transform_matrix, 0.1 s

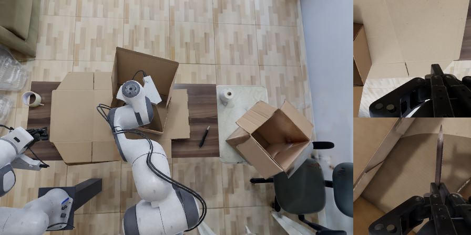R 522 -194 196, 3 -4 -100, -91 -41 -1, 7. L 385 226 326, 43 -11 -90, 13 99 -6, 0. Camera 293 -276 1250, 15 -10 -98, -2 -99 10
right matrix: 0.407 -0.913 0.030 0.522 -0.912 -0.408 -0.043 -0.194 0.051 -0.009 -0.999 0.196; gripper: 0.007
left matrix: -0.892 0.126 0.433 0.385 0.089 0.990 -0.106 0.226 -0.442 -0.056 -0.895 0.326; gripper: 0.000

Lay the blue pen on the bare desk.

right matrix: 0.372 -0.928 0.010 0.478 -0.928 -0.372 -0.040 -0.217 0.041 0.006 -0.999 0.232; gripper: 0.000
left matrix: -0.892 0.126 0.433 0.384 0.087 0.990 -0.107 0.226 -0.443 -0.058 -0.895 0.326
